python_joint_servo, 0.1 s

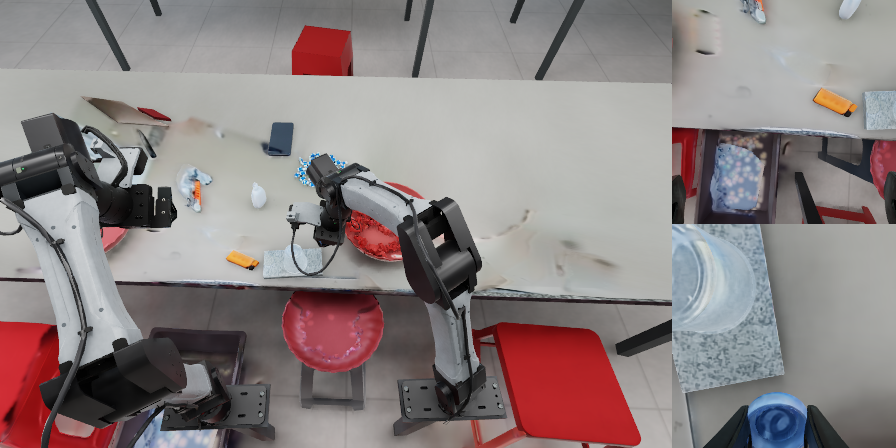R joints 32 119 93 -53 -11 -50, 358 18 75, 6 26 -96, 99 -13 3, 28. L joints 25 81 100 -85 11 22, 273 331 312, 45 0 -89, 1 -100 1, 98. Camera -113 4 844, 56 -2 -83, -3 -100 0
right.servo_j([0.550, 2.075, 1.627, -0.929, -0.190, -0.877])
right.gripper.move(0.028)
left.servo_j([0.437, 1.406, 1.747, -1.484, 0.196, 0.382])
left.gripper.move(0.098)

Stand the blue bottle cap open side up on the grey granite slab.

right.servo_j([0.555, 2.105, 1.605, -0.908, -0.217, -0.884])
right.gripper.move(0.022)
